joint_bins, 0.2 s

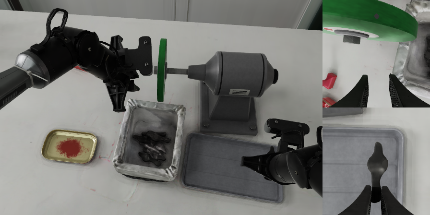R joints 12 84 -36 -10 29 24, 274 -262 63, 32 -3 -95, -9 -100 0, 11. L joints -27 107 -85 -14 46 64, 414 70 157, 35 -32 -88, -93 -17 -32, 24. Camera 1 -38 724, 53 6 -85, 10 -99 0

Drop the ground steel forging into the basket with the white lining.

130 124 116 135 134 107 0 131 131 123 120 128 139 61
